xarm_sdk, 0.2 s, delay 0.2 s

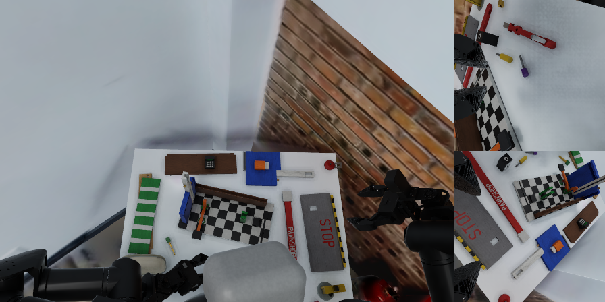R 352 -354 229, 21 55 -81, 85 -52 -13, 92. L 187 77 102, 34 -53 -77, 81 58 -4, 26. Camera 75 47 1248, 41 -1 -91, 1 -100 2
right.set_servo_cartesian([351.8, -353.5, 228.9, -170.8, -34.9, 53.4])
right.set_gripper_position(850)
left.set_servo_cartesian([187.3, 77.3, 102.4, -176.9, 39.2, 127.5])
left.set_gripper_position(242)

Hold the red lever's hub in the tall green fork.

right.set_servo_cartesian([351.8, -353.5, 228.7, -170.8, -34.9, 53.3])
left.set_servo_cartesian([138.9, 61.0, 75.2, -177.7, 42.7, 110.5])
left.set_gripper_position(257)
